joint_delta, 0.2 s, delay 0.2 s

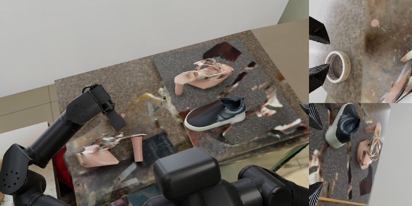R joints 40 -54 -96 -117 -21 66 96, 266 -554 243, 72 39 -58, 47 -88 -1, 95. L joints -90 49 -78 -107 -30 -11 -90, 553 192 98, 48 15 -86, -39 92 -6, 42. Camera -81 129 1017, 52 -16 -84, -30 -95 0

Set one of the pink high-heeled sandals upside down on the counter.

L467662551275615437551530
